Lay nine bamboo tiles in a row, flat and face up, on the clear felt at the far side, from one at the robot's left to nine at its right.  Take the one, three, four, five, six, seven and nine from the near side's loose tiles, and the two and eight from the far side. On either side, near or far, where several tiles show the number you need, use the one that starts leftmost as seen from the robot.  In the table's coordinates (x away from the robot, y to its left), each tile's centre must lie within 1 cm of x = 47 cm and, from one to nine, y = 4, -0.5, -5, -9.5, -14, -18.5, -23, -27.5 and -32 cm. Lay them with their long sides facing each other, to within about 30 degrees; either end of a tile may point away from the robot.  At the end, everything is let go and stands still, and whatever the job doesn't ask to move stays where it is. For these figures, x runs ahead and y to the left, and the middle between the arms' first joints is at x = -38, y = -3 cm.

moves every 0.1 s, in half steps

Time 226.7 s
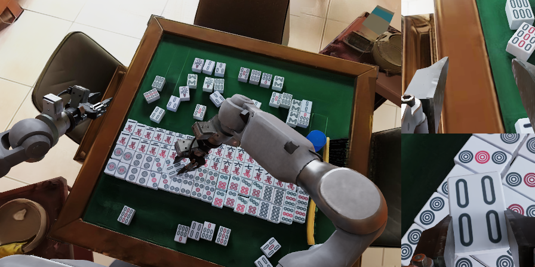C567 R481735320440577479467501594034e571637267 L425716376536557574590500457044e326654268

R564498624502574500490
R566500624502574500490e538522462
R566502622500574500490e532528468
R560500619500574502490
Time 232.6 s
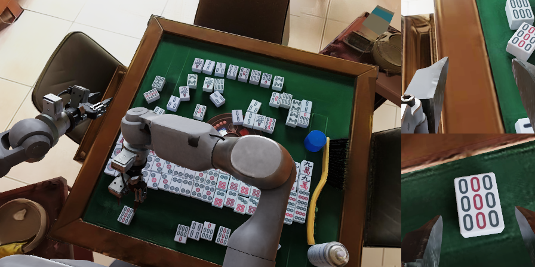C567 R443740287476581446409500541051e535641289 L425716376536557574590500457044e326654268

R492514494
R498506498
R498500500
hold
R495508490
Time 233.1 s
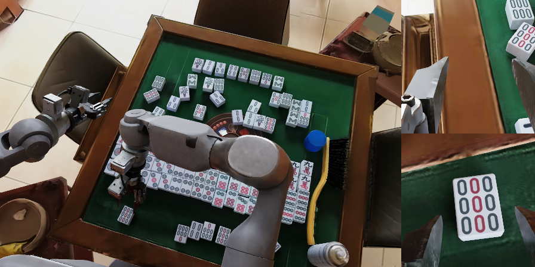C567 R442742286477581446408500540051e533643290 L425716376536557574590500457044e326654268

R489518477500496500500
R491528478
R495534486e502540502
R498532494e508544500
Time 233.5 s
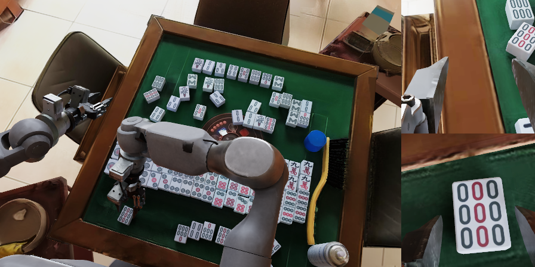C567 R441748283479581445407501537051e532646290 L425716376536557574590500457044e326654268

R494524496
R498512500
R498506502
R498502502500500502470
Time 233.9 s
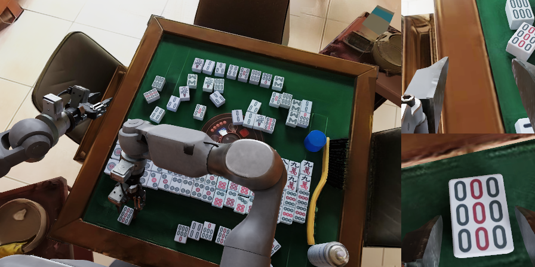C567 R441750283478581445407501538048e533650290 L425716376536557574590500457044e326654268

R498500502500500502470e510516497
R498498500500502500479e510516497
R498494500500502500489
R500480500500500500489
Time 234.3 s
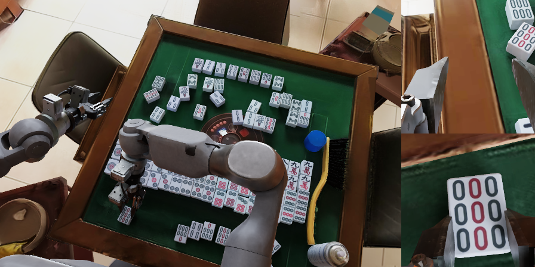C567 R441750283478581445408501538034e534652290 L425716376536557574590500457044e326654268

R498466500500500500489
R498458504
R498458504
R500474502
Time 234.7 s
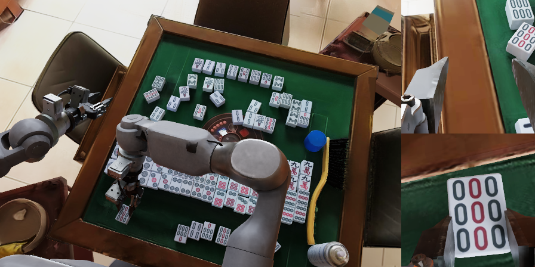C567 R441743283478581445408501538034e535648290 L425716376536557574590500457044e326654268

R500490502
hold
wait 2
R508484508500506502490
R515472515500510502490
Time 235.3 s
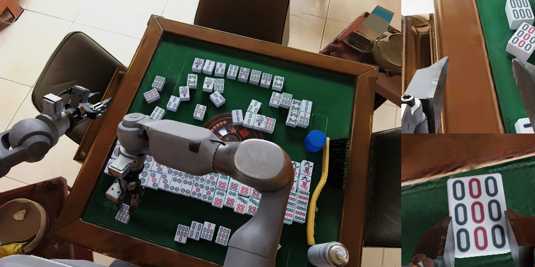C567 R442741284476580445408500540034e538647288 L425716376536557574590500457044e326654268

R550468545502530500490
R579470568502548500490
R604478588502560500490
R609486590500562500490
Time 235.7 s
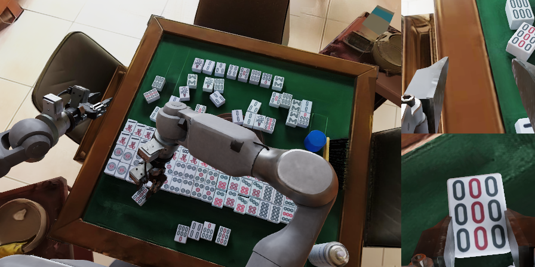C567 R458735298459581457428500569034e557643279 L425716376536557574590500457044e326654268

R610492588500564500490
R609496590500564500490
R612498588500564500490
R611500592500564500490
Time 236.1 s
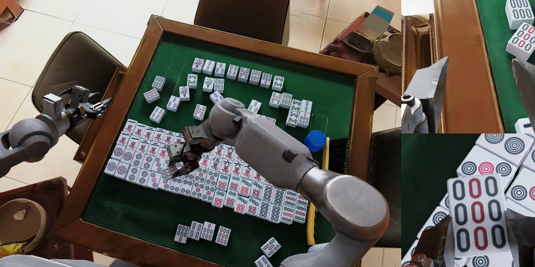C567 R479735316444580480466500594034e574643264 L425716376536557574590500457044e326654268

R613500592500564500490
R613502592500564498490
R613502592500562498490
R611500592502562500490
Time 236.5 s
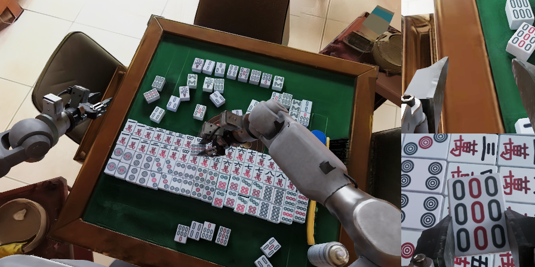C567 R501735336441581507512500599034e583644253 L425716376536557574590500457044e326654268

R613500592502564500490e530522454
R614502588500564500490e524524463
R609500590500562502490
R609500590500562500490
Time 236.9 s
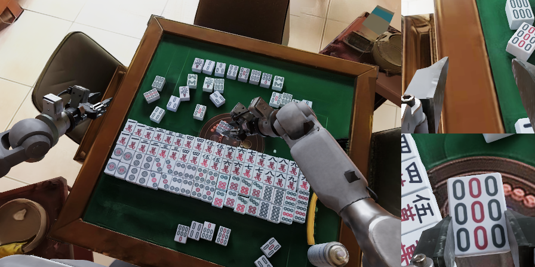C567 R524735355451581532556501583034e587648247 L425716376536557574590500457044e326654268

R611500590502564498490
R610500588502562500490
R610500586500560500490
R611500590500562500490e484504529
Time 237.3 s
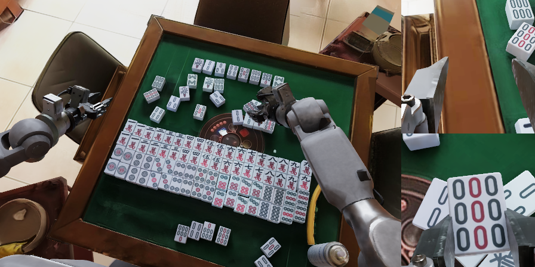C567 R548735373471581551587501549034e586651248 L425716376536557574590500457044e326654268

R605500592502562500490e476502541
R612504588500560496490
R612508588498562498490
R605510590500562500490
